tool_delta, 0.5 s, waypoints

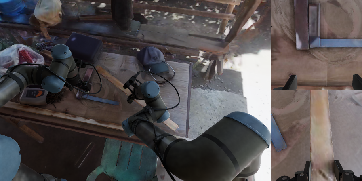R -19 925 529, -28 86 43, 65 -15 74, 41. L -313 848 505, 0 100 0, 98 0 -20, 87. Camera 992, 0 86 52, 100 0 0

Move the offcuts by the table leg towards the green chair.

R499487495505502492461 L500500498500500500501
